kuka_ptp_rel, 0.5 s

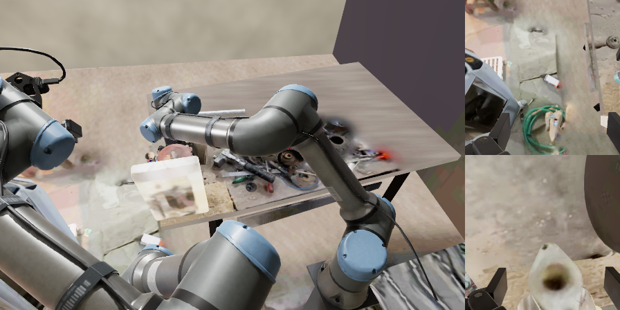R joints -47 -137 -61 -92 103 51, 554 90 59, -39 -7 -92, -17 -97 15, 88. L joints -45 -53 -110 -84 69 41, 377 383 437, 52 2 -86, -1 -100 -2, 88. Camera -256 90 953, 67 -17 -72, -25 -97 0

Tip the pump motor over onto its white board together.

R: PTP_REL {A1 -0.01, A2 -0.03, A3 0.06, A4 -0.06, A5 0.06, A6 0.05}
R: GRIP(29.2)
